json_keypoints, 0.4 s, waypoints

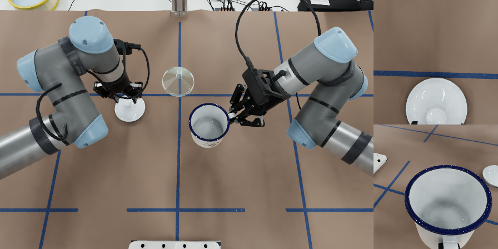R 443 -156 151, -21 61 -77, 94 33 0, 15. L 541 160 87, 2 1 -100, -2 -100 -1, 51. Camera 189 -29 785, 35 -1 -94, -1 -100 1
{"right": {"points": [468.4, -229.3, 243.4, 426.6, -162.2, 151.4, 459.9, -150.6, 151.5]}, "left": {"points": [538.1, 159.4, 206.6, 540.1, 124.3, 86.4, 541.3, 195.6, 86.8]}}

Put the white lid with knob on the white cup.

{"right": {"points": [468.6, -229.2, 243.3, 434.0, -159.6, 151.3, 452.9, -153.1, 151.3]}, "left": {"points": [545.4, 161.9, 171.8, 544.3, 126.1, 51.7, 545.5, 197.9, 51.8]}}
